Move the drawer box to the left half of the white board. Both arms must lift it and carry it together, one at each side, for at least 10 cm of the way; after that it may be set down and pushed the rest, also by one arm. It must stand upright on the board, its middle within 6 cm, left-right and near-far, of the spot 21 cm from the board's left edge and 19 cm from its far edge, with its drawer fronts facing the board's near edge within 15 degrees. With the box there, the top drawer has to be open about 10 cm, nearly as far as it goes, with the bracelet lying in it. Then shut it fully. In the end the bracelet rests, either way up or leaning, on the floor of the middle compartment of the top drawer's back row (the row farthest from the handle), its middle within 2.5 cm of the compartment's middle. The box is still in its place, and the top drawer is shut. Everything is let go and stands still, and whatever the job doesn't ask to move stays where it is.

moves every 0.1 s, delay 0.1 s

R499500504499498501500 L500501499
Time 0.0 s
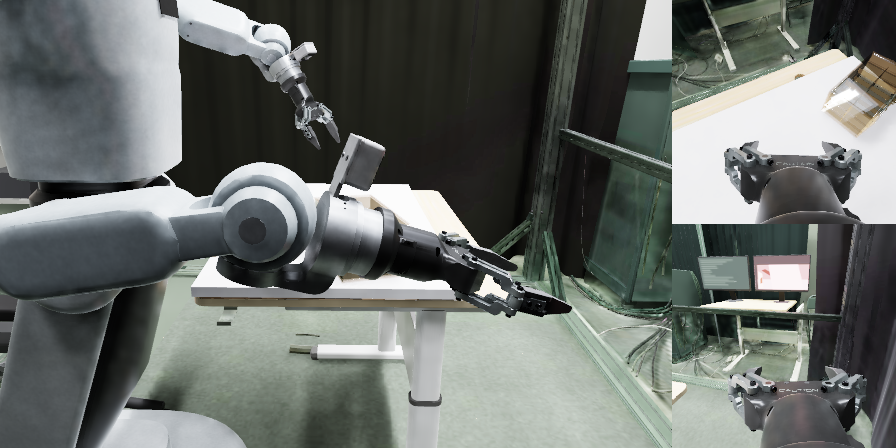C518 R556554364594530513514499401101e396545352 L499552561550583474451502413101e381464548

R497499507499496501500 L500501498
R494496516498491503496e503492464 L501503495499500500495
R490495524497487504500e506489453 L501504494499499501495
R487493531494482505492 L501506491499499501490
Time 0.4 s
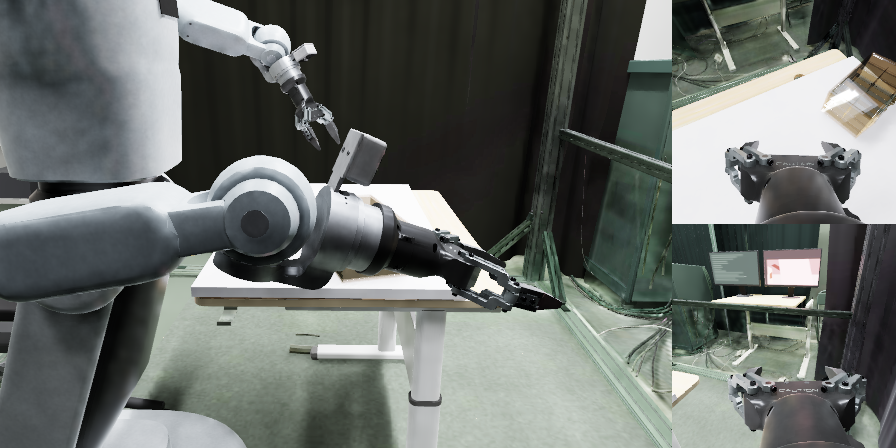C518 R554554368592534520522498403100e397544344 L499553560550583474452502412099e381464548

R485493539495479507494 L502507488498500500493
R486491538494478506491 L502509485498499501487
R486491538494478506494 L503510484498499501490
R485492538494479507492 L503511479497499501482
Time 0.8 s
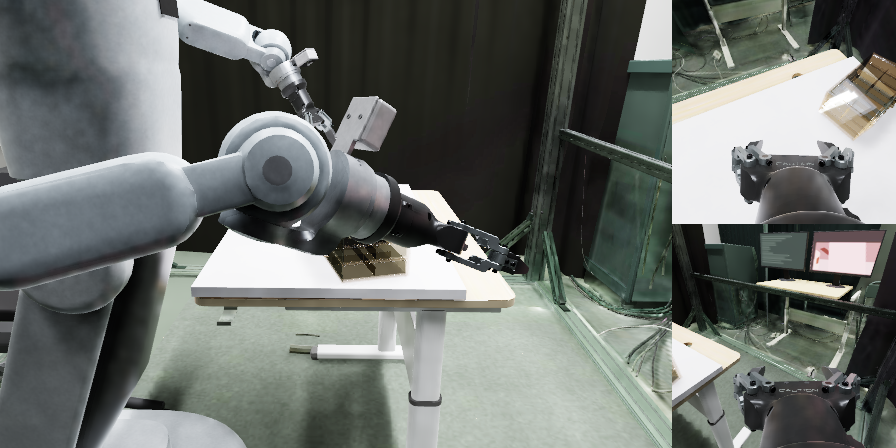C518 R548553383578546543551495414090e405538326 L500556556550583473453499412086e381464548

R486491538494479507494e548468445 L502513479497499501487
R485492538495478506492e558449432 L502514477496499501480
R486497533492478506494e562445445 L503514476496499502486
R486500536494478506492 L503515477497499502479e509495504
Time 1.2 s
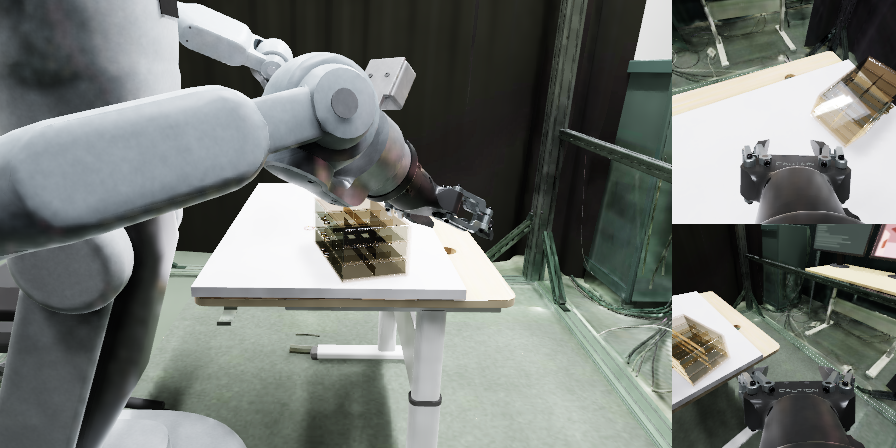C518 R541550400556556561575496434081e423525307 L501561548549582470455495411065e383465549

R487501535495477505495 L503514476497499501485e510494504
R487507535498478505494 L501516476497499502479
R489509535500478504500e545486505 L501516476496499502485
R490515535502478502500e542489509 L502515476496499502480
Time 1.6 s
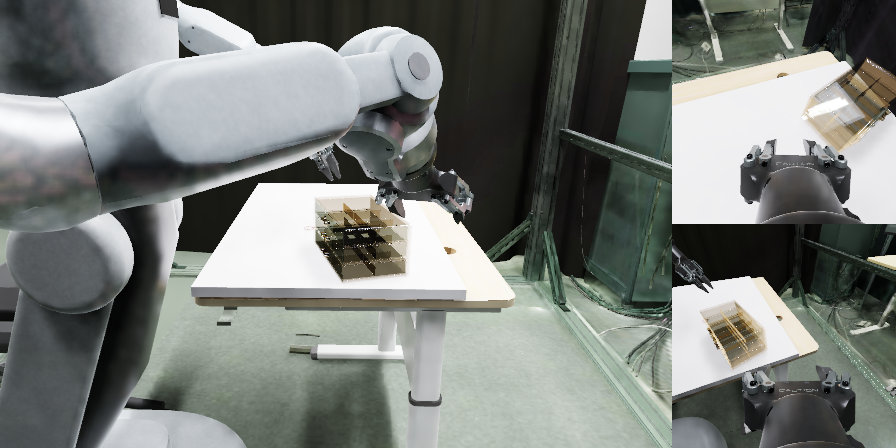C518 R533552415529562572593500463074e443516303 L502567539548582468458490410041e386464550

R492519532502478501500 L502514479497498501487
R491525531504478501500 L503511480497499501483
R493526530506479500500 L502511481497499501489
R494529528506480500500 L503509484498499500487
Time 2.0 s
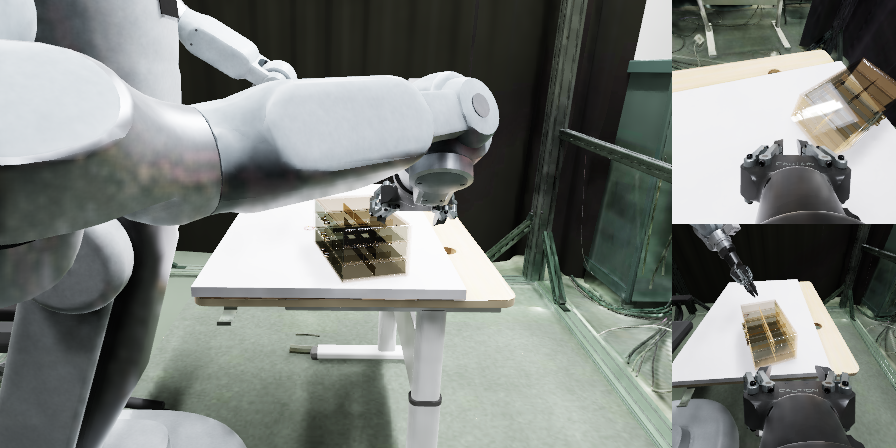C518 R528559429503558581600502496072e458515310 L503572531547581466460485410020e390464552

R494528528506480500500 L501509485498500501492
R496526526504485500500 L502507487498500501493
R497525523503489501500 L502505489
R495523523502493501500 L501504491
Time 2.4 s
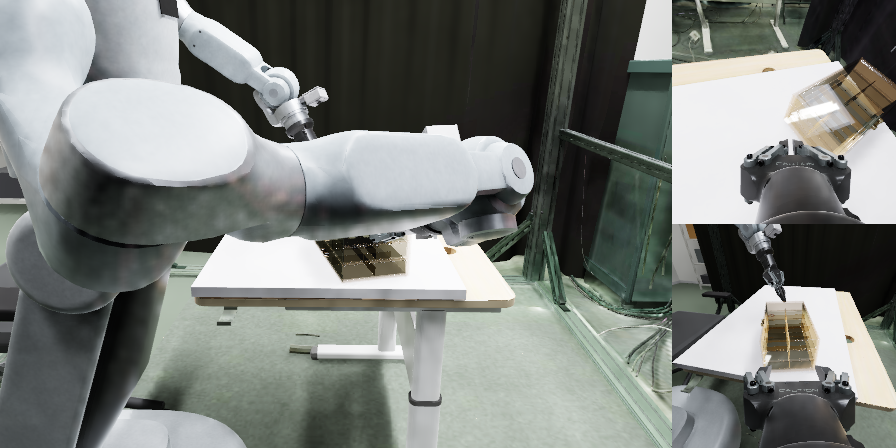C518 R525569441481551584598500522072e468519323 L503576526546581464461482410008e393464553

R496524524 L502503492499499500500
R496517518 L502502495499499500495
R495512512 L501502496499500500495
R498506505 L501500498
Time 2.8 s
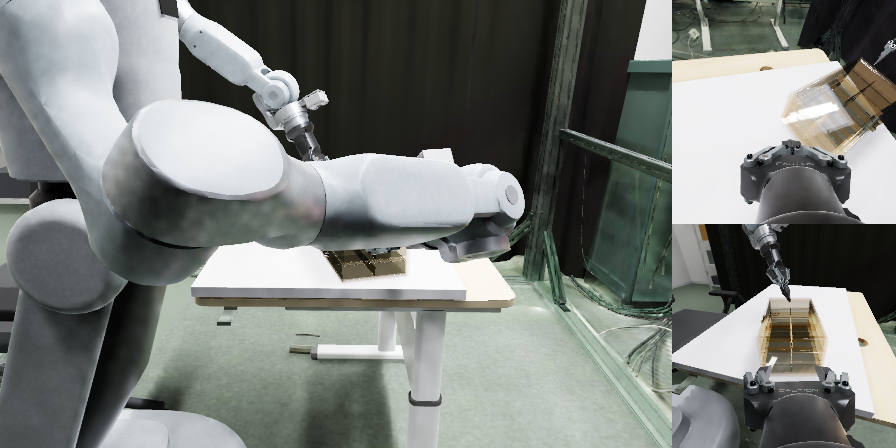C518 R523576449478550584597501526072e471522331 L503577524546581464462481409001e394464553

R499503502
hold
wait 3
R498502505 L501501497
R497503509 L502502493
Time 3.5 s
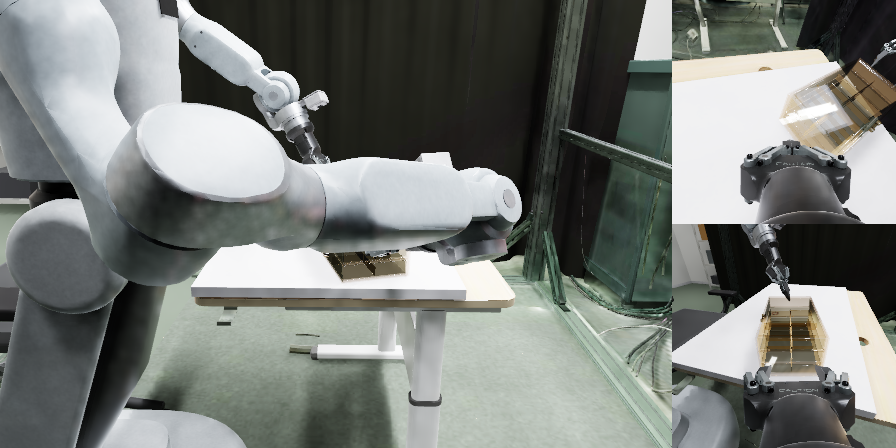C518 R523577450478550584597501525072e472523332 L504577523546581463462481409000e395464553

R495505516 L504504486
R495507520 L505505480
R494506518500499500500 L503504482
R496504513 L502503486
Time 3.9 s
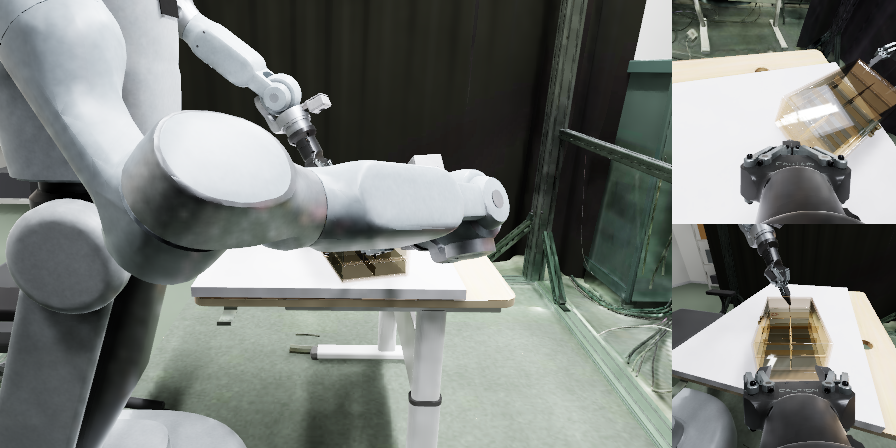C518 R521579457477550584597500526072e472524335 L505579519547581464462481409000e397464554

R498502509 L502501488
R497499508 L502499487
R494496509501499500500 L501496484498501499500
R491492512503498500500 L501494479496503499500
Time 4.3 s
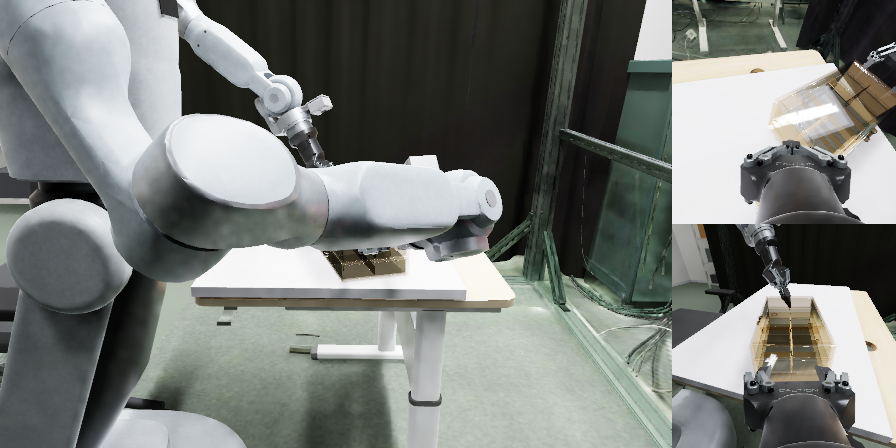C518 R521580460478551583597500526072e473525338 L506579516547581464463482409000e399464554

R489491514504497500500 L501492475495504499500
R488489516504497501500 L501490471494505499500
R488484517504497502500 L502486471493504500500
R489478517504497502500 L503481471493504500500
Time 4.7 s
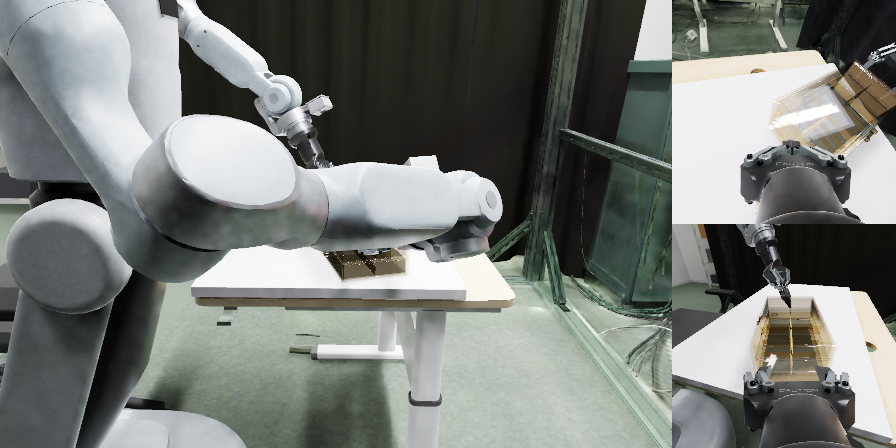C518 R521580460477550583597501526073e473525338 L506579515547581464463481409000e399464554

R489471517503497503500 L503474472493505501500
R489465517503497503500 L503469472494505502500
R490465517504497502500 L503472472494504501500
R490470515504497502500 L502476470493504500500
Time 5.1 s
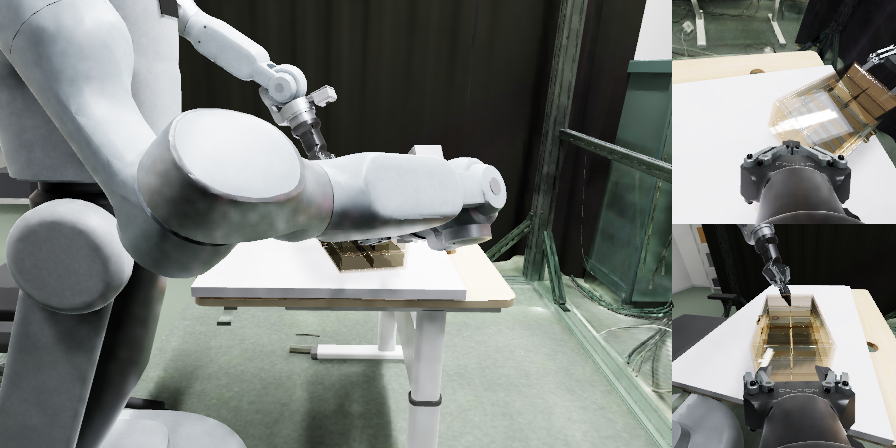C518 R520576460475551583597505525073e474524338 L506574516543582463464478409000e397465554

R489477515504496501500 L501483470493505499500
R490481515505497500500 L502486471494505498500e504496501
R489483515505497500500 L501488471494505499500
R488484515504497500500 L501489471495504499500
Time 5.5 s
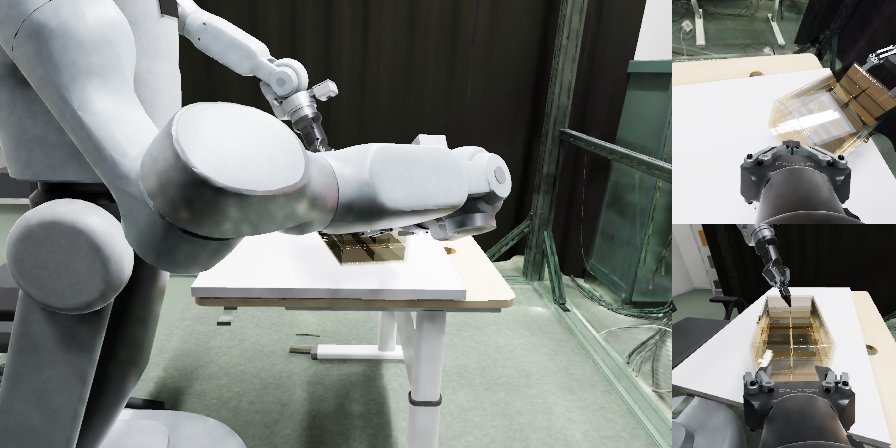C518 R521573460474551582596507526073e475523337 L506571516543582462464477409000e396464554

R489484515504497500500 L501489471495504499500
R488484516504497500500 L501490471494504499500
R488484516504497500500 L501490471494505498500
R488484516505497500500 L501490471494505498500
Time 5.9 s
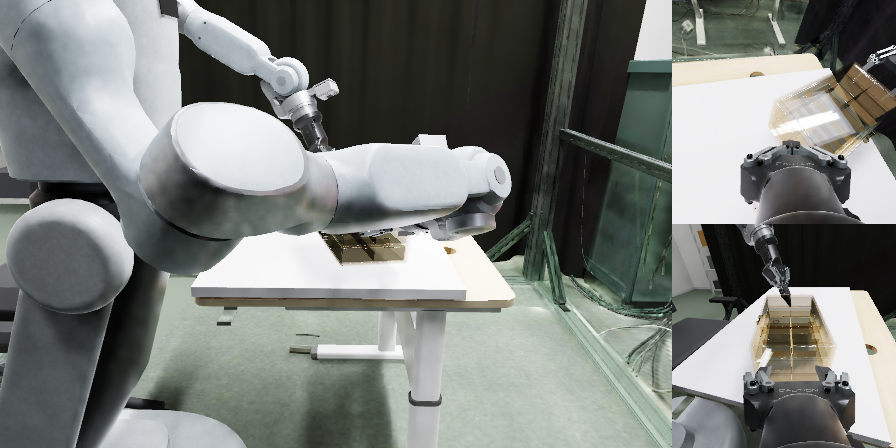C518 R521573460475551582596507525073e475523337 L506571516543583463465477409000e396464554

R488484516505496500500 L500490471494505499500
R488484516505496500500 L500490471494504499500
R488484516504497500500 L500490471494504499500
R488484517504497500500 L501490472495504499500
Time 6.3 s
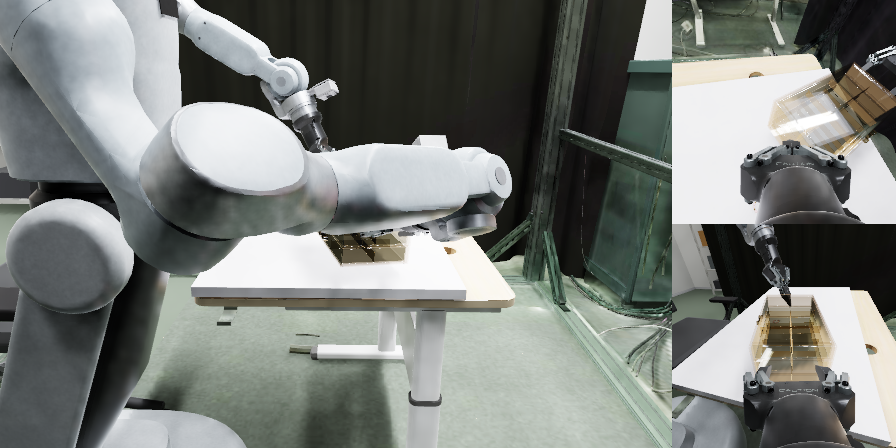C518 R521573459474551582596507526073e475523337 L506571515543582462464477409000e396464554

R488484517505497500500 L501490472495504499500
R488484516505497500500 L500490472494505499500
R488484516505497500500 L500490472494505499500
R488484516505497500500 L501490472494505499500
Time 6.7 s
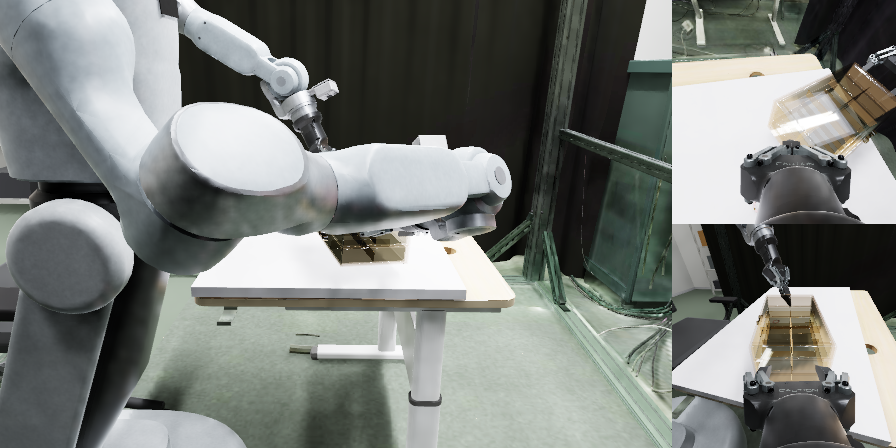C518 R521573459475551582596507525073e474523337 L506571515542582463465477409000e396464554

R489484516505497500500 L501490472495504498500
R489483516505497500500 L501490472495504498500
R487483520504498500500 L501490476495506499500
R486482525504499500500 L502491481494507499500
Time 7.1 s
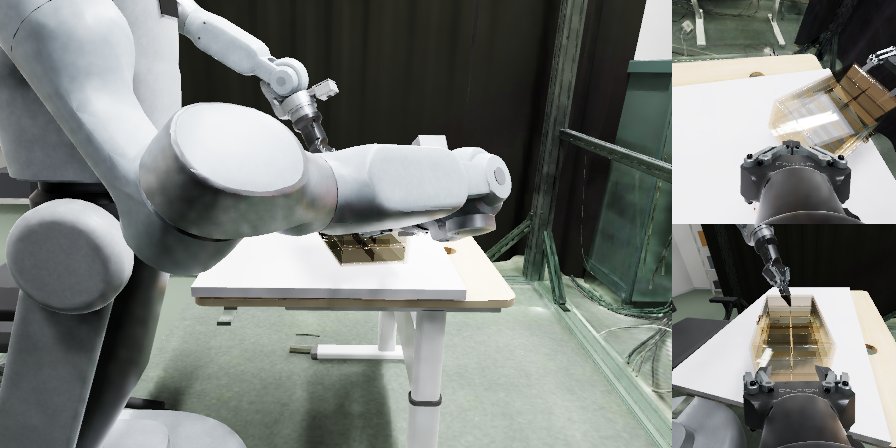C518 R521573460475551582596507525073e474523337 L506571516543582463464477409000e396464554

R483481535505501500500 L504492492494509499500
R481482543505503500500 L505494501495511499500
R478481552505505499500 L506494511495512499500
R477479556505506499500 L507494515494513500500
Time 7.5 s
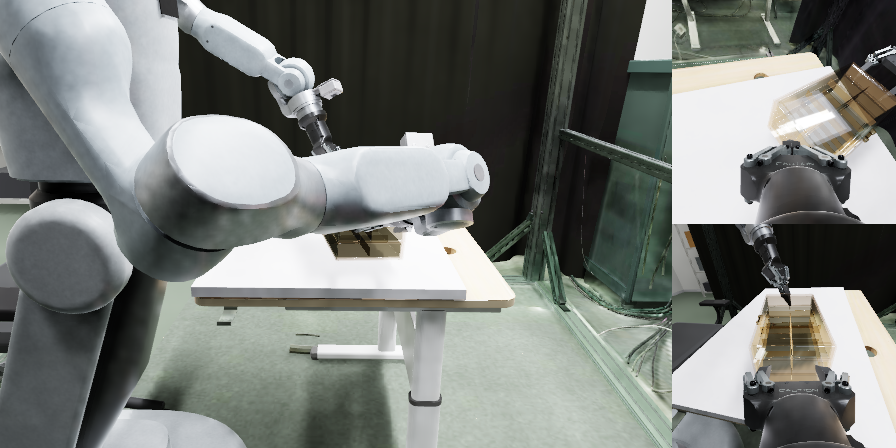C518 R519573467481551584598508518073e472526339 L508571524540582459457478413000e400464555

R476478558506506499500 L506495519495514501500
R477477558506506499500 L507496519495514500500
R479477554506506499500 L506496514495512500500
R479477549506505499500 L503497510495511501500
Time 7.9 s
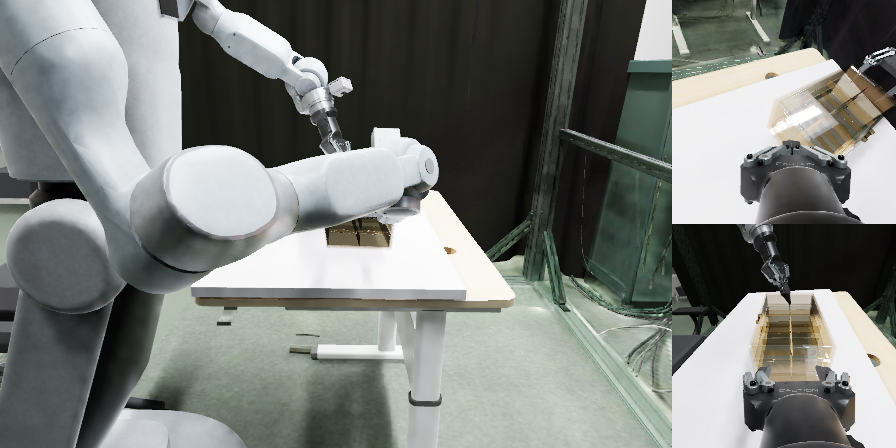C518 R515573483492551585600507505073e468532346 L512571541535582454446478419000e410463556

R482479539506502499500e502503515 L501500499495510501500
R485481531505500499500e507498510 L500503492496508501500
R489487522505498498500 L499508482495506500500
R491493518505498497500 L500510477495505499500
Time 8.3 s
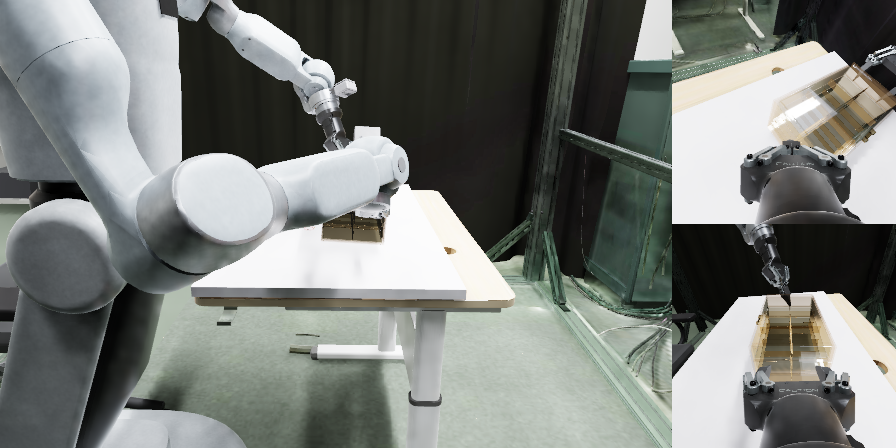C518 R512574492498551586600506498073e466534350 L513573549531582452440478423000e417463557

R491495517505497496500 L498511475495504498500
R491494517505497496500e504498504 L499509475495504497500
R491491515505498497500e506497502 L499507475495505498500
R491490513504498497500 L499505474495505499500
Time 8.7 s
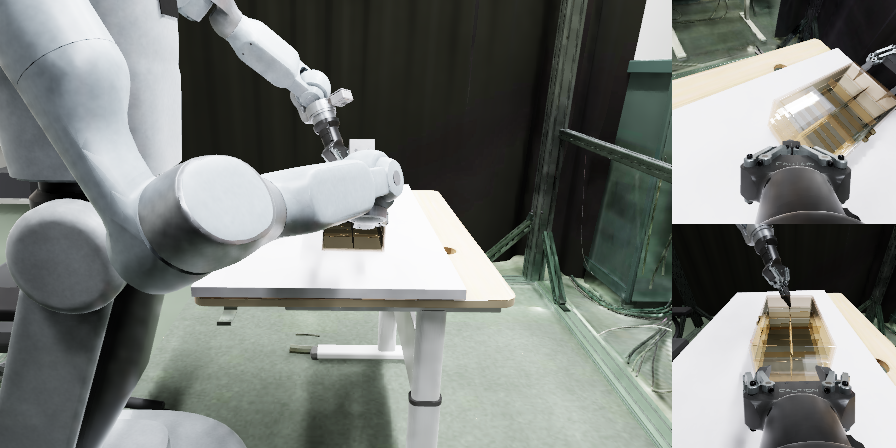C518 R512579493500551586600502499073e466534350 L513578550534581452440480423000e420463557

R492488512503498498500 L500500473495505499500
R491486513503498499500 L499499473495505500500
R491486513504498499500 L498499473496505500500
R491486513504498499500 L498498473496505501500
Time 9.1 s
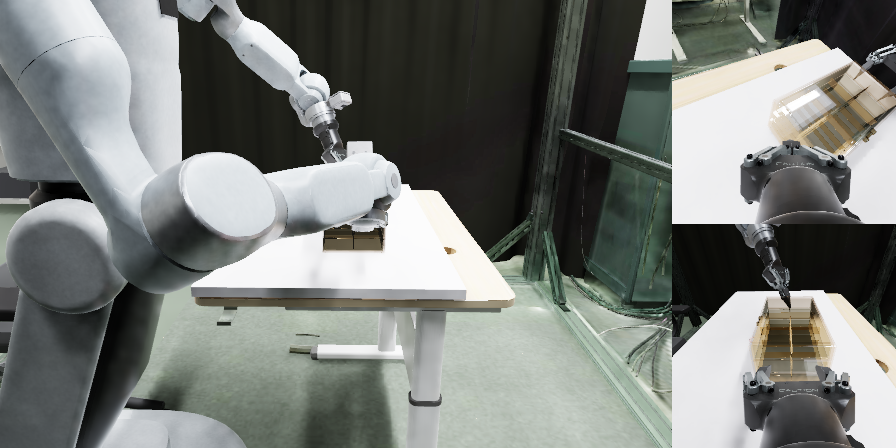C518 R512580493501550586600501498073e467533349 L513579550535580452439481423000e421463557

R491486513504497499500 L498498472495505501500
R491486512503497500500 L498498472495505501500
R491486512503498500500 L498498472495505501500
R491486513503498500500 L498498473495505501500
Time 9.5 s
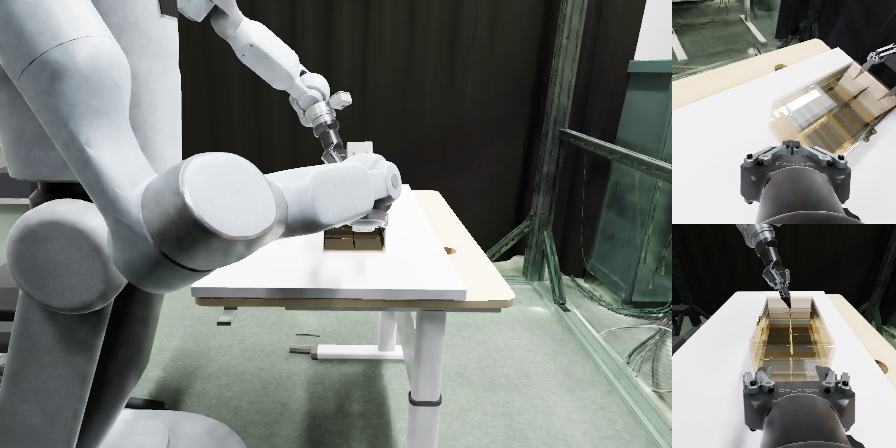C518 R512580493501550586600500499073e467533349 L513579550535580452439481423000e421463557

R490486513504498500500 L498498473495505500500
R490486513504498500500 L498498473495505500500
R493490509502498500500 L498500481497503501500
R495494505501499500500 L498501488498502501500
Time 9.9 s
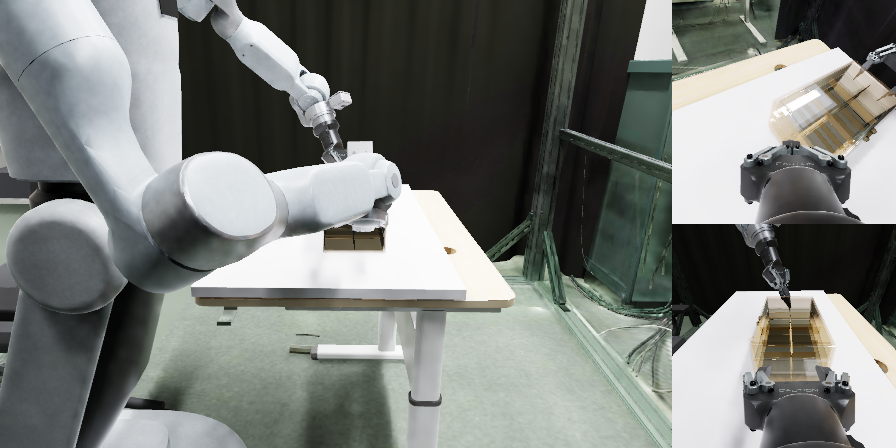C518 R512580493501550586600501498073e467533349 L513579550536580452439481423000e421463557

R497498502500500500500 L498502496500501501500
R500502498 L498503503501499501500
R500501493 L498499506
R500501487e504494487 L498494509
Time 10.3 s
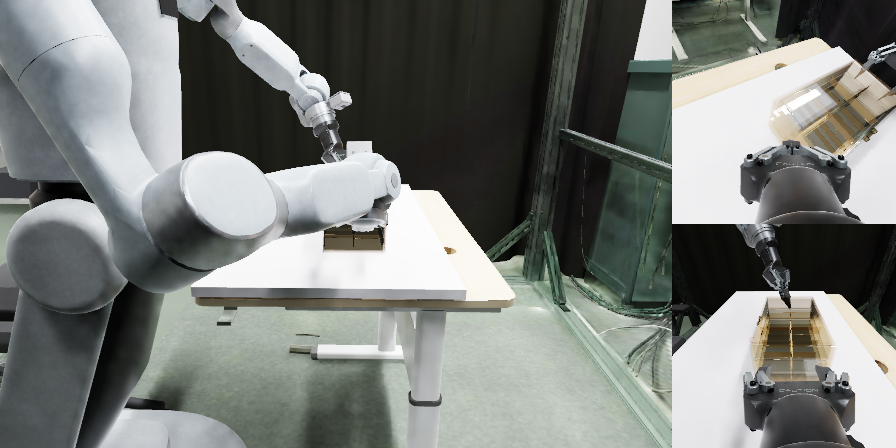C518 R512580492501550586600500499073e467533348 L513579551535581453440481423000e420463557

R499494473e501491473 L499484509502502500500
R500487463 L500476506504504499500
R503480451 L502468498505506498514
R503475445 L501465493506508499506
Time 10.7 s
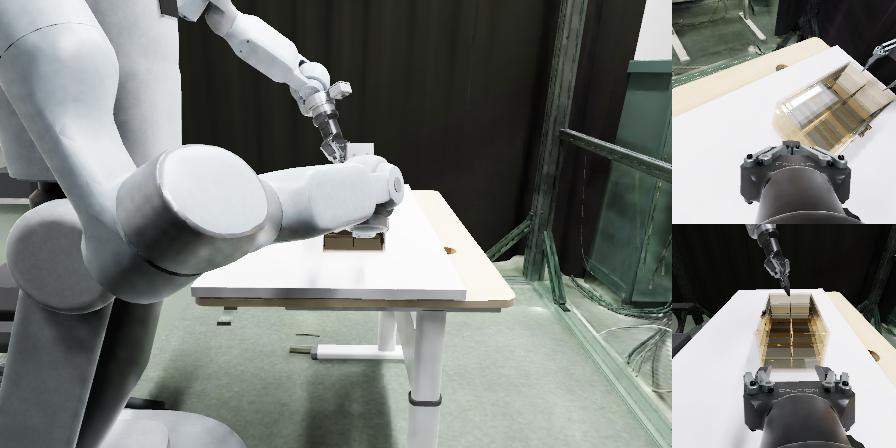C518 R511578480500550586600501499072e466530337 L512572554533583455437484424001e416463557

R509473442 L503472481506509499507
R512471445 L503481471506509498500
R517471448 L501492455507510498515
R519472450 L501497445508511498513
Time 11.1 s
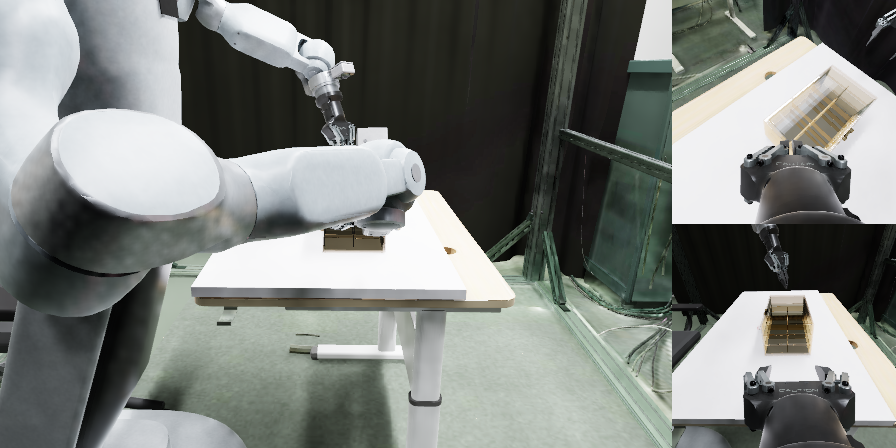C518 R514569457500550586600502499072e462522320 L512563547530587460428492431009e409464556

R517476459e492486478 L500499435508513499522
R514480467e493489484 L500499436509513499516
R508486479 L500499435509514499523
R505492486 L500499435509514499516
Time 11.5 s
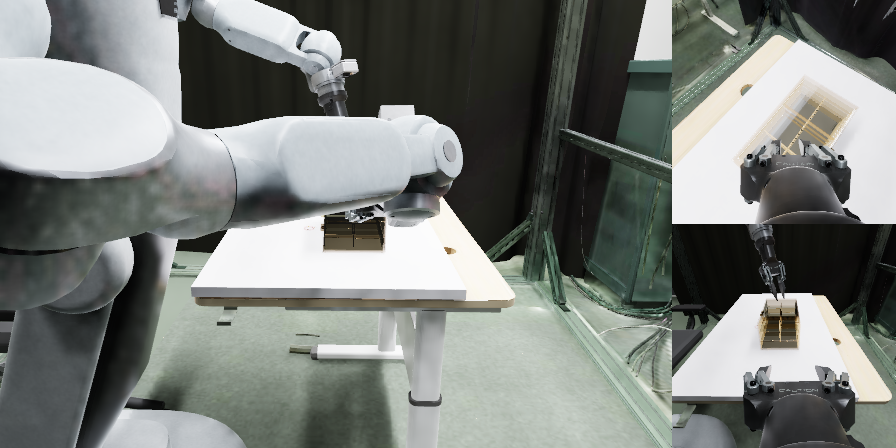C518 R520561442501550586600501499072e459516311 L512563525525591467418502442033e409464556

R503494495 L499500436509513499523
R502496498 L498501436509513499516
R501496500 L497502440508513499521
R501497500 L497503444508513499514
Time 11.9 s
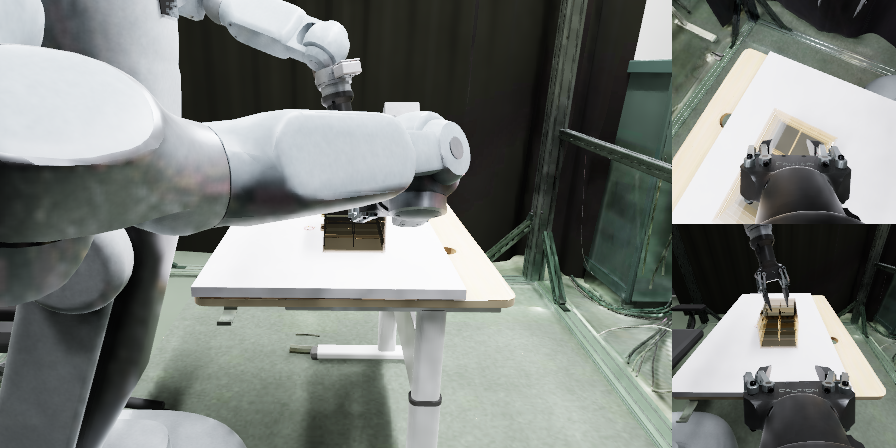C518 R521560439501550586600501499072e458515309 L513563501522594476410510458059e420463557

R501497500 L497510459509513499514
R501497500 L497514470510513499507
R501497500 L496526488512513500505e555466487
L494534499515516500500e554474483
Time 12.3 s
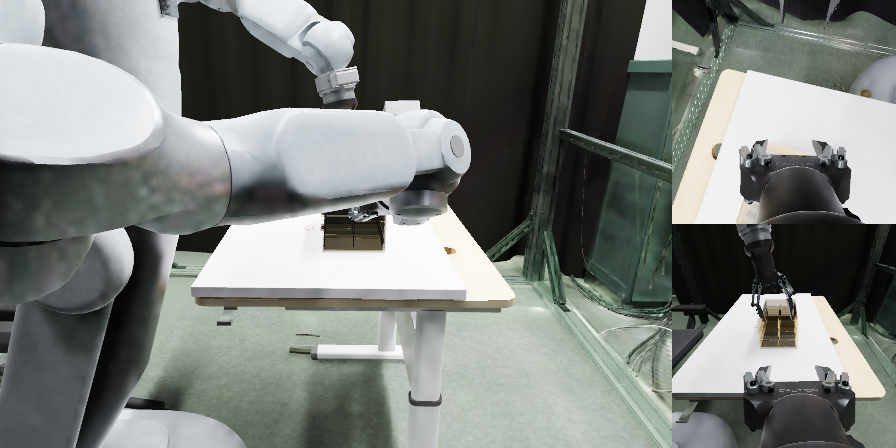C518 R521560439501550586600501499072e458515309 L514567485521596484404517476075e438458555

L494534503513515500500
L497528502510512499500
L498519502506508500500
L498512502504505500500e521490489
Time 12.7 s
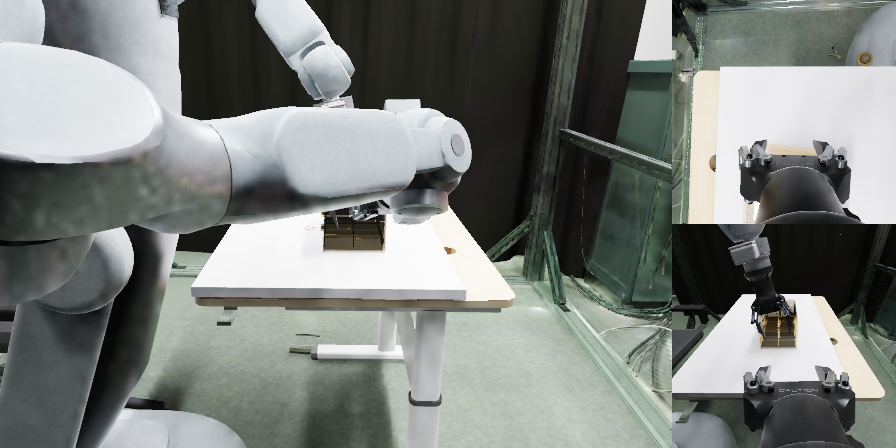C518 R521559439501550587600501499072e459515309 L512578486520598496402520497076e455451549

L500506501502502500500e513490492
L498502501
hold
hold
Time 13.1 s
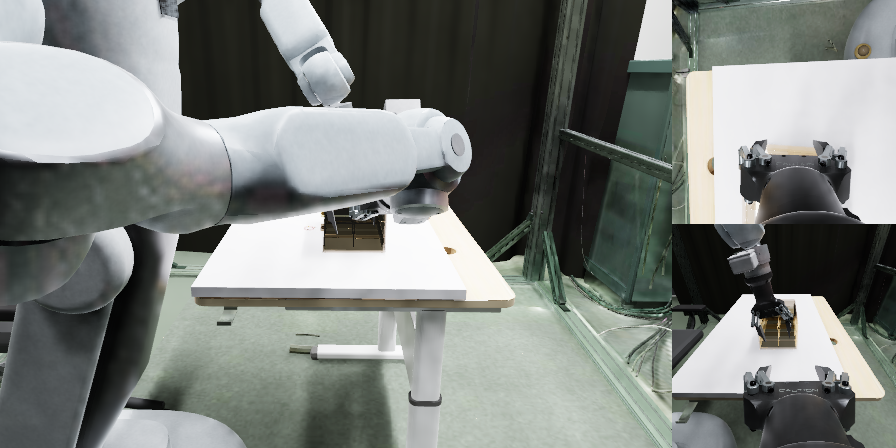C518 R521559439501550587600501499072e459515309 L512581486520598498402520501076e459449547

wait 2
L500500505
L500500511
L501501519
L501501524e489490503
L502500537e482489505
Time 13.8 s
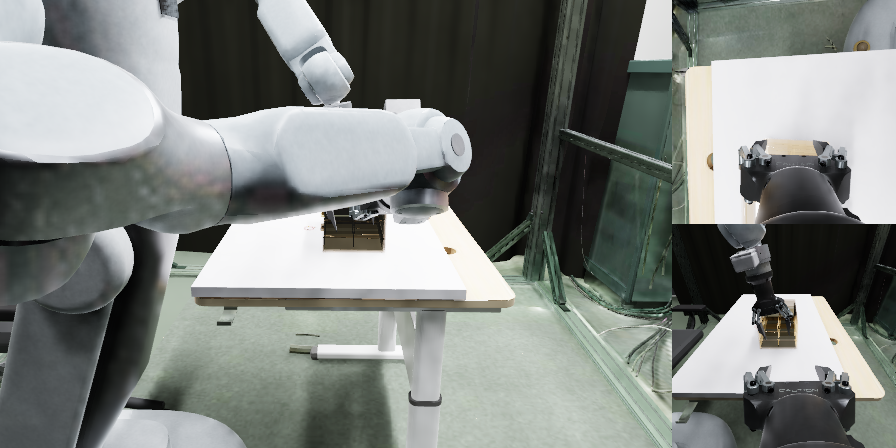C518 R521559439501550587600501499072e459515309 L512581491520598497402520501076e455449548

L503500548
L502502554
L502502553
L503501554
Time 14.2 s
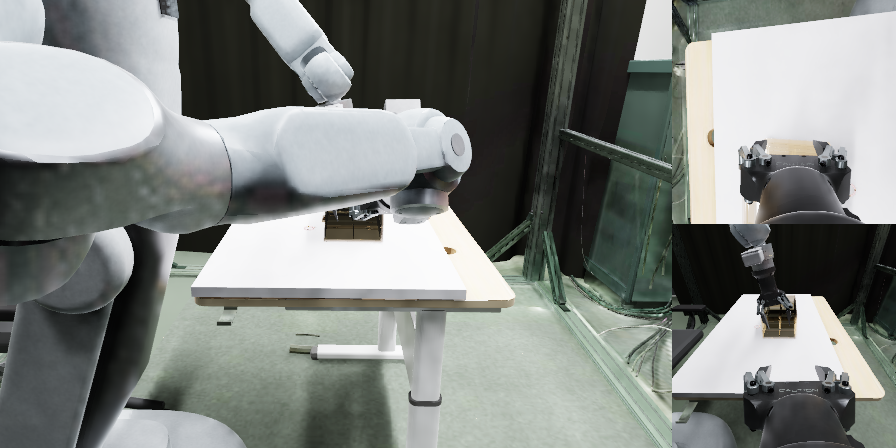C518 R521559439501550587600501499072e459515309 L513580508520598497402520502076e444447552

L504501555
L504501555
L503501555
L502501556
